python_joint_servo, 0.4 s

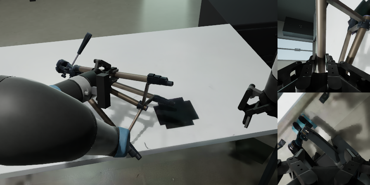R joints -204 -117 115 -89 -89 19, 331 -246 314, 2 1 -100, -67 -74 -2, 85. L joints -199 -55 107 -213 -111 86, 711 54 227, 72 -62 -31, -35 5 -93, 19. Camera -65 107 804, 75 -13 -64, -17 -99 0
right.servo_j([-3.559, -2.049, 2.008, -1.549, -1.557, 0.325])
right.gripper.move(0.085)
left.servo_j([-3.471, -0.963, 1.866, -3.710, -1.933, 1.497])
left.gripper.move(0.019)

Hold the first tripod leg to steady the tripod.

left.servo_j([-3.471, -0.963, 1.862, -3.710, -1.933, 1.498])
left.gripper.move(0.000)
